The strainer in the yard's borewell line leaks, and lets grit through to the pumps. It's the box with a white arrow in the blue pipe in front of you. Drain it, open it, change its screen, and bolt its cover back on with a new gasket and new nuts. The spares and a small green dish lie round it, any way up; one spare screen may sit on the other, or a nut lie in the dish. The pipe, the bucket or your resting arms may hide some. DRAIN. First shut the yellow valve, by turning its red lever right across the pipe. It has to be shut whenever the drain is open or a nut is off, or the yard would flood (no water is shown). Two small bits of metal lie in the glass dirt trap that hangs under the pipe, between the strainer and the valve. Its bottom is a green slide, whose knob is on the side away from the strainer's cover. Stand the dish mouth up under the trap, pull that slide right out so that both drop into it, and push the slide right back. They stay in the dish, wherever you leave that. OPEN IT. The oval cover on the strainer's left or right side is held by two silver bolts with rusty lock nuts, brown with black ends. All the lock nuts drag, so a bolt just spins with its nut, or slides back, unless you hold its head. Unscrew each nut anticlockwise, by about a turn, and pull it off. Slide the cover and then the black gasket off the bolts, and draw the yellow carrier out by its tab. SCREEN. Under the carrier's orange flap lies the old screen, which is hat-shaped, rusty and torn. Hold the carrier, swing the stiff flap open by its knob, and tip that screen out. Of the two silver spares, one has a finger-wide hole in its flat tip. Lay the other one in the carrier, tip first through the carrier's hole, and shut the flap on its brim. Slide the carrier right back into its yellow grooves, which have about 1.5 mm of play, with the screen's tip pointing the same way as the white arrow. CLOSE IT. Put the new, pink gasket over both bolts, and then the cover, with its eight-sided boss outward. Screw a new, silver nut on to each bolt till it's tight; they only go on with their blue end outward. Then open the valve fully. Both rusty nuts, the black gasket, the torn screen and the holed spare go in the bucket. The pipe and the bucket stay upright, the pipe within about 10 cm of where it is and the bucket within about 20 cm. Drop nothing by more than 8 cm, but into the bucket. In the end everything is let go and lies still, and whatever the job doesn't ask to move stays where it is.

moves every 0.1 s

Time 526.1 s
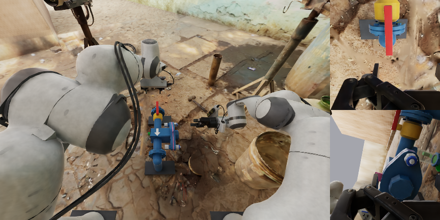C550 R543681373400497497496596526088e605584309 L480647408496599510400497498087e457548289

hold
L502499500
L502499500
hold
hold
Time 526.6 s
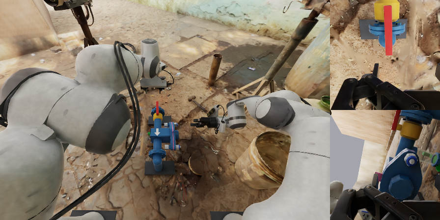C550 R543681373400497497496596526087e605584309 L480646408497599510400497498087e457548289

hold
hold
hold
hold
hold
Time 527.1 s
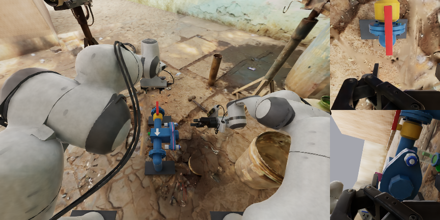C550 R543681373400497497496596526087e605584309 L480646408497599510400497498087e457548289

hold
hold
hold
hold
hold
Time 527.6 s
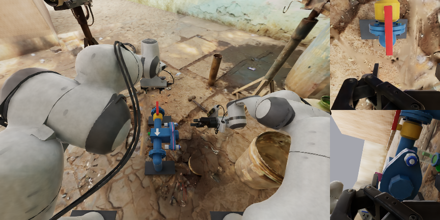C550 R543681373400497497496596526087e605584309 L480646408497599510400497498087e457548289

done
